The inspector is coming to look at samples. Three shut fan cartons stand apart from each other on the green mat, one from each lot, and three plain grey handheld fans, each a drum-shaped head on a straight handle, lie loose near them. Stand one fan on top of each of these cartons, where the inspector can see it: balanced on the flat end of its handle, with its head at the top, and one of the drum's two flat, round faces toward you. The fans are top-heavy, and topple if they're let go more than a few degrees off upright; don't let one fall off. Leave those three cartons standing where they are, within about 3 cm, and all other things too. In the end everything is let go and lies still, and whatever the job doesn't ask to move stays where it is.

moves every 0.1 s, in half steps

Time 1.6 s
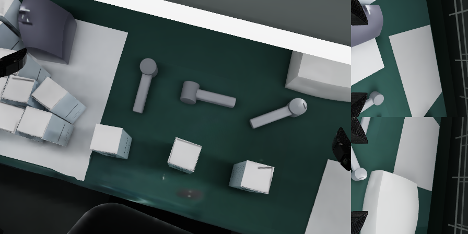C578 R600658283499559581600501501106e564645168 L413659332548560564580499441105e411647219

R499500504e500500502
R493502519502494498500e505504509
R481504539504486497500e511506521
R467508557503480495500e516508532
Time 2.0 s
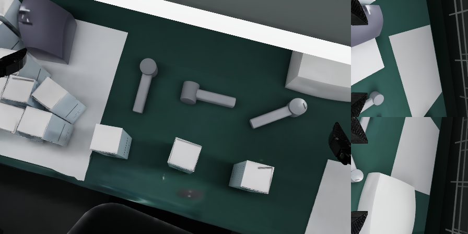C578 R598658288495558581600499507106e566646171 L413659332548560564580499441105e411647219

R455512573503476492500e522510543
R441516585503468490500e525510553
R425524589502460486500e528510559
R415532590499456480500e531506564
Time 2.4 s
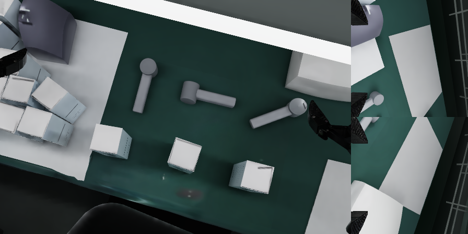C578 R586662304482558579595490529106e571648181 L413659332548560564580499441105e411647219

R403542586496452474500e534502570
R395550577494446469500e536498574
R393564561489442463500e536494574
R399576546486440457500e537490576
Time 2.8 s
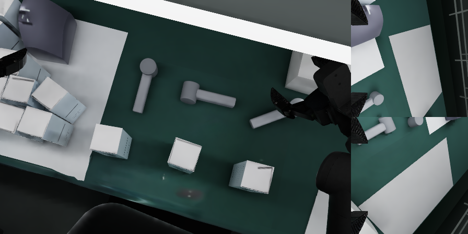C578 R566674318469568566572472563106e578647195 L413659332548560564580499441105e411647219

R413588526483438452500e536484572
R436600507479440446500e536480568
R464608489476442441500e535478564
R493610477475442439500e534474558
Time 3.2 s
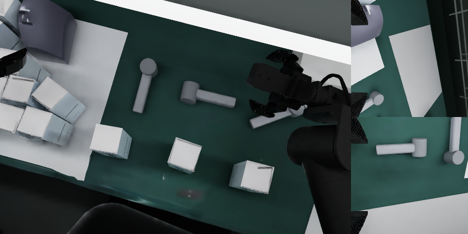C578 R556694318477588542526464589106e584644208 L413659332548560564580499441105e411647219

R524608466473446437500e533472552
R553598460471454437500e531472546
R571582458472458441500e528472541
R585564460474464445500e524474531
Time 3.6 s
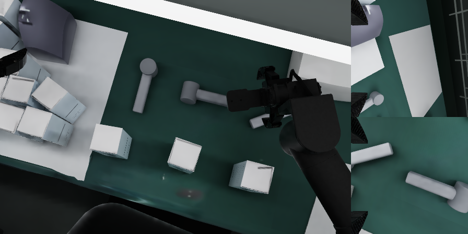C578 R564711311503597523487478597106e589639216 L413659332548560564580499441105e411647219

R590548464477472451500e522476525
R581534471480478460500e517480520
R564520479486484470500e514486514
R541510488492490483500e509490507
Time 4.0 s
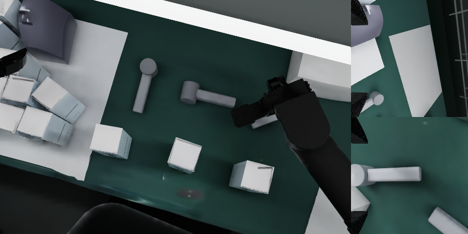C578 R580718305529595512466499594106e593635220 L413659332548560564580499441105e411647219

R518504496497496492500e504496501
R508500499
hold
hold
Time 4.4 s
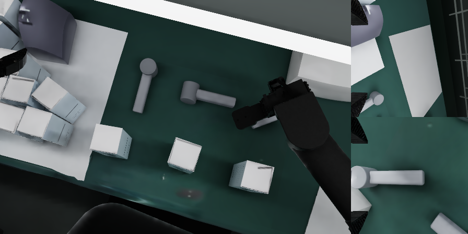C578 R582719304531594511465500594106e593635221 L413659332548560564580499441105e411647219

hold
R506520503500500500460
R509540507500500500460
R513552504498500500461
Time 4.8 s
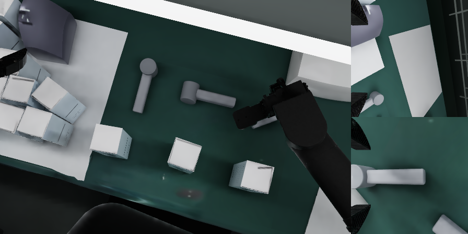C578 R583724306531594512465500594081e592636222 L413659332548560564580499441105e411647219

R513546504498500500473
R512538502500502500490
R508530503
R504522501
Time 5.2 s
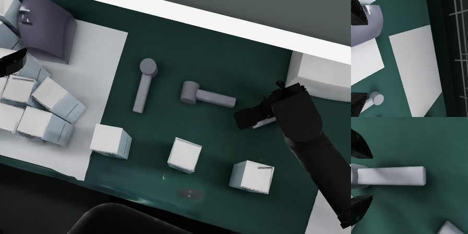C578 R585731306531594512466500594063e589637223 L413659332548560564580499441105e411647219

R504518499498500500487
R502514502500500500487
R502514502500500500489
R502514502500500500495
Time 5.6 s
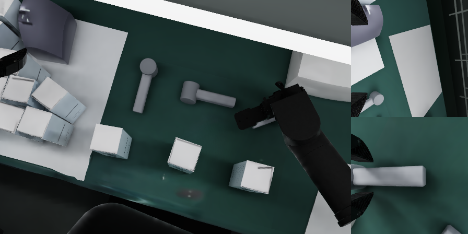C578 R586733307531594512466500594052e588637224 L413659332548560564580499441105e411647219

R502512502
R502512502
R502512502
R502508500
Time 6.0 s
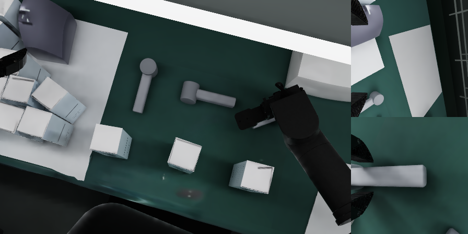C578 R587736307532594512466500594051e587637225 L413659332548560564580499441105e411647219

R500502500498498500460
R498500500500498502460
R498500500500500502460
R500500498500500500470
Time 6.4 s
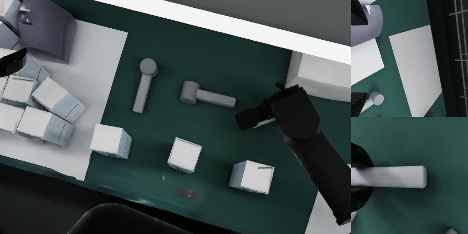C578 R587736307531594512466500594031e587637225 L413659332548560564580499441105e411647219

R500500498500500500470
R500500500500500500470
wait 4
R498496500497502508490
R498490498496502517490
R497480496496502527490
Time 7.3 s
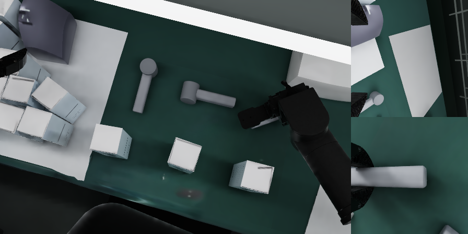C578 R585735306522597509466499594031e589636225 L413659332548560564580499441105e411647219

R499470496494504531490
R497460496497506535490
R491454495499506536490
R490452489499506538490
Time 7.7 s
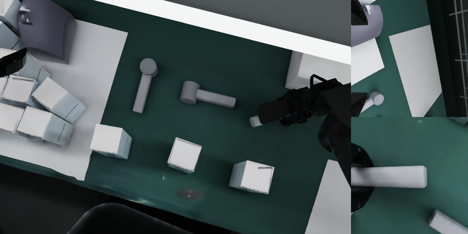C578 R583728304496600505471494595031e596632222 L413659332548560564580499441105e411647219

R484452484499508538490
R485450482501510536490
R479448481501510536490
R479448477499510538490
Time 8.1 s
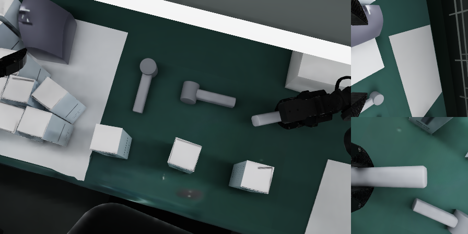C578 R578717300469595506480487597031e601630216 L413659332548560564580499441105e411647219

R479448477499512538490
R482448474499514536490
R480448472497514535490
R478450475495514535490
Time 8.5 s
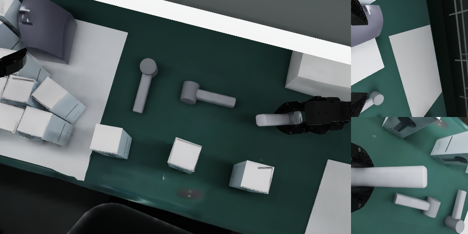C578 R573707295446584508493486599031e604628209 L413659332548560564580499441105e411647219

R478450475495516535490
R482452474495516535490
R484454474493516535490
R485456476490516534490
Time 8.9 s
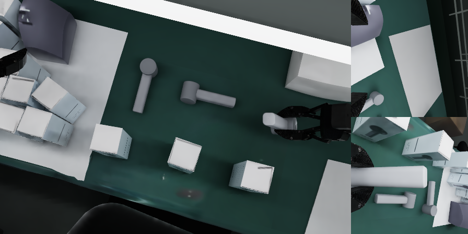C578 R569697290427567512508491599031e606628203 L413659332548560564580499441105e411647219

R487458476488516534490
R487460478486516534490
R489464477484514532490
R491464479484514532490
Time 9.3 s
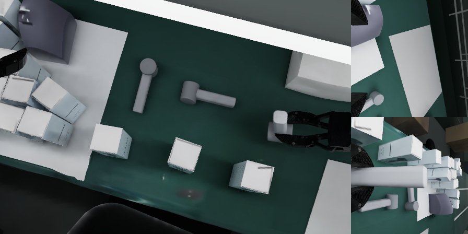C578 R566688286414549515519504598031e605628198 L413659332548560564580499441105e411647219

R491464481484514532490
R491466481482514533490
R494468483482514533490
R494470483482512533490
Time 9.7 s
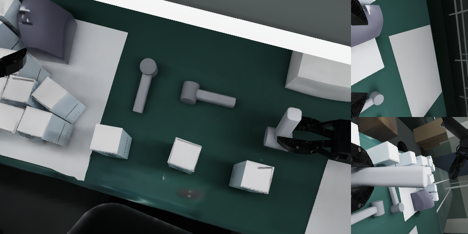C578 R564681282406530519526522594031e605629194 L413659332548560564580499441105e411647219

R494472483482512533490
R496474484480512533490
R498476484480512533490
R498476486480512533490
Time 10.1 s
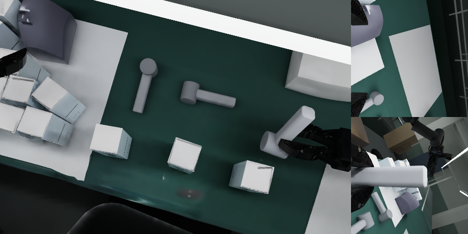C578 R563675279403510524526541588031e603630190 L413659332548560564580499441105e411647219

R498478486480510533490
R498480488480510533490
R498480488480510533490
R500480486480508533490e500498488
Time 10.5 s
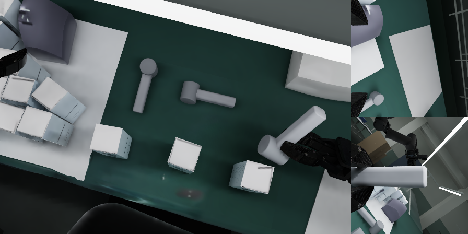C578 R563671277405491531520558579031e602631187 L413659332548560564580499441105e411647219

R500482488480508533490e500498488
R500486486478508533490
R498486486479508535490
R498486486481508535490
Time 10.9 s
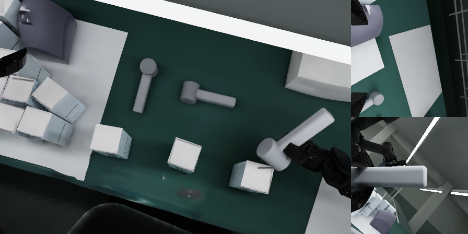C578 R563667274412473539508572568031e601632185 L413659332548560564580499441105e411647219

R500486488480508533490
R502486488481508535490
R500486488483508535490
R498488488483506535490
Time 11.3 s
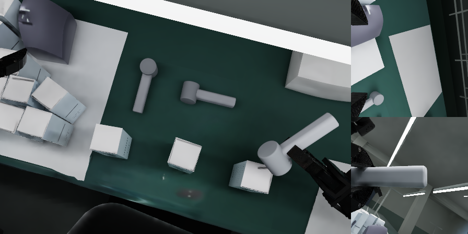C578 R563665272421460547495580559031e598633181 L413659332548560564580499441105e411647219

R498488488481506535490
R499488490483508535490
R498490488483508537490
R496490486483508537490
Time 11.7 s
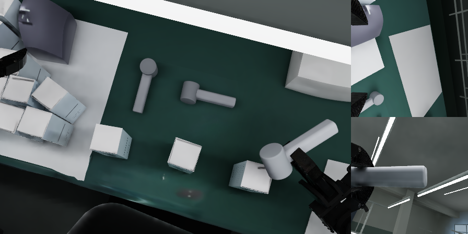C578 R563662270438448558474584548031e594634177 L413659332548560564580499441105e411647219

R496490486483508537490
R494492487485508536490
R494492487485508536490
R494494487485508536490
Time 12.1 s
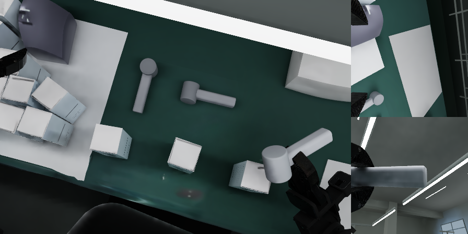C578 R563660268456441568456580540031e590636171 L413659332548560564580499441105e411647219

R492494485487508536490
R490494485487508536490
R490496483487508536490
R488498484487510538490
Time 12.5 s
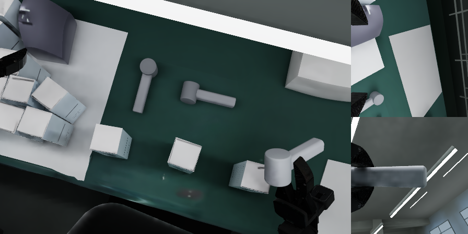C578 R562660265476439576439570537031e584636165 L413659332548560564580499441105e411647219

R486498484485510538490
R483500482487508538490
R485500482487508538490
R484502486487508538490
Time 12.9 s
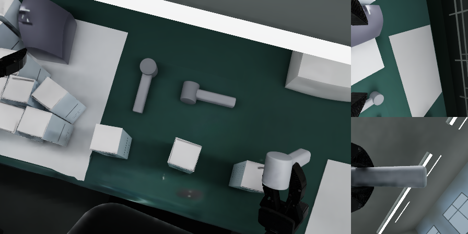C578 R560660263497444583424555535031e576636158 L413659332548560564580499441105e411647219

R482504484487508538490
R482506486487506538490
R482506486487506538490
R486508488489506538490
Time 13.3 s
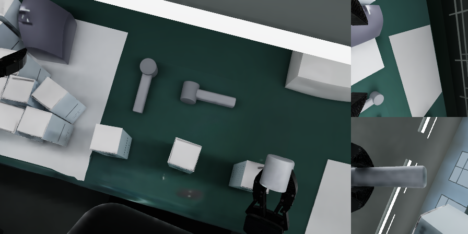C578 R557661260516454587414537535031e570635153 L413659332548560564580499441105e411647219

R486510488489504540490
R487510492487504538490
R487508492488502534490
R491506493493502523490
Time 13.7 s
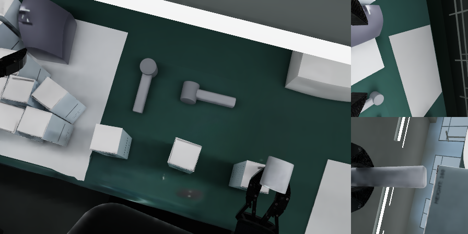C578 R556664259527465590408519535031e566633149 L413659332548560564580499441105e411647219

R494506497495502523490
R496508499494502527490
R492506497495500521490
R494504499494500517490
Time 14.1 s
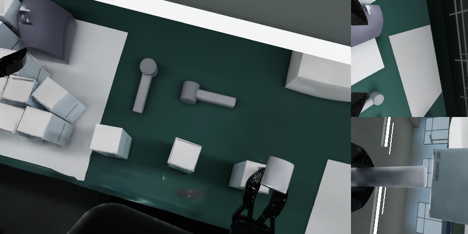C578 R555666258534475591407506536031e565632148 L413659332548560564580499441105e411647219

R498504500495500519490
R496502499498500512490
R496498499
hold
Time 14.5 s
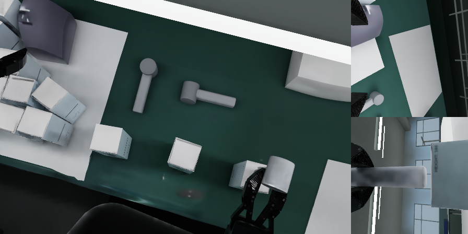C578 R555666258536479591407500536031e565631147 L413659332548560564580499441105e411647219

hold
R498504500
R498510500
R498512500
R500510500
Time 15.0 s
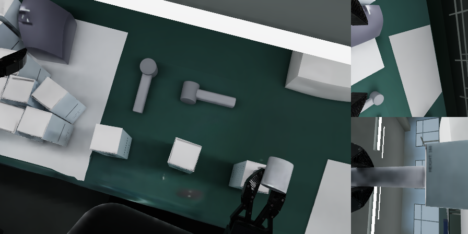C578 R555668258536479591407500536031e565632148 L413659332548560564580499441105e411647219

R498510500
R498508502
R498506502
R500506502
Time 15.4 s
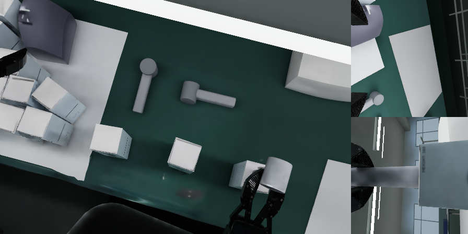C578 R555670258536479591407500536031e564633149 L413659332548560564580499441105e411647219

R498504500
hold
hold
hold
R498502500500498500520
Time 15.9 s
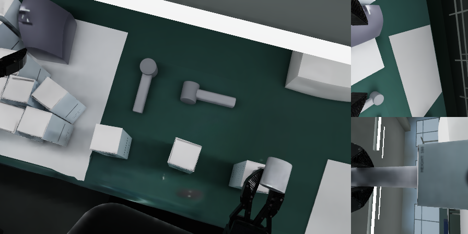C578 R555670258536479591407500536031e564634149 L413659332548560564580499441105e411647219

R498502500500498500520
R500500500500500500518
R502500500500500500509
hold
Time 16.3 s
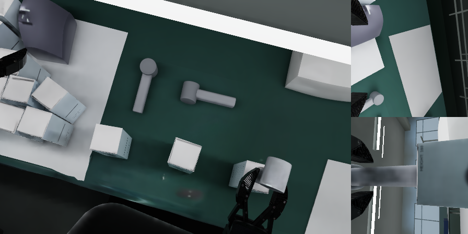C578 R555670258535479591407500536049e564634150 L413659332548560564580499441105e411647219

hold
hold
hold
R493504481500500500513
R484508460500500500513
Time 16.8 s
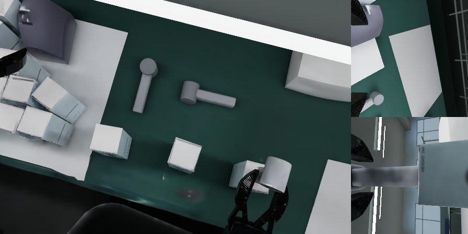C578 R555670257535478591407499536052e564634149 L413659332548560564580499441105e411647219

R478518440498500500511
R475520433498500500505
R477518438
R501506447
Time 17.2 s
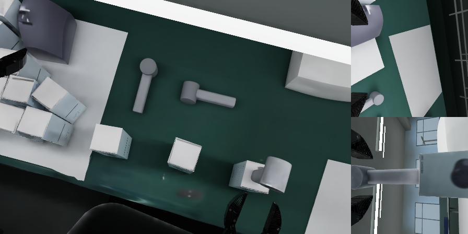C578 R550673244535479591407499536063e562631146 L413659332548560564580499441105e411647219

R520498455
R525494462
R518494469
R513496476
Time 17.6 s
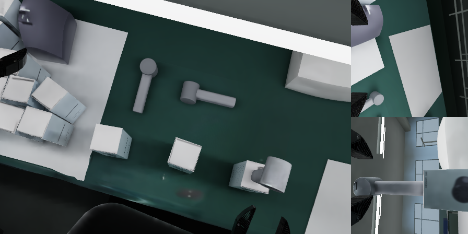C578 R554672238535479591407500536063e564628144 L413659332548560564580499441105e411647219

R512496484
R513494488
R513494490
R511496492
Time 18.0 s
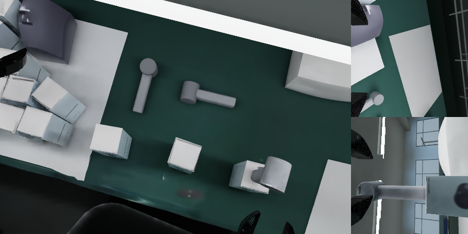C578 R556671235535479591406500535063e566626142 L413659332548560564580499441105e411647219

R511496492
R511496492
R511496492
R507498495
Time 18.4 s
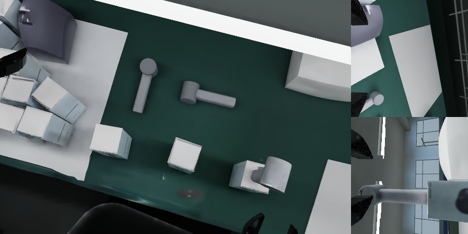C578 R558670234535479591406500535063e567625142 L413659332548560564580499441105e411647219

R504498497
hold
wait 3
L505502503e500500502
L519504509500504498500e501502508
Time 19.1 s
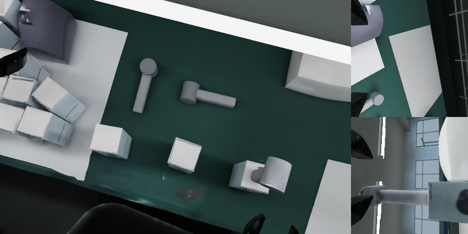C578 R558670234535479591407500536063e568625142 L413659332548560564581499441105e411647219

L543508520501510496500e504504518
L567512529501516494500e505504525
L590514536501520492500e507506533
L611516541503524492500e510506541
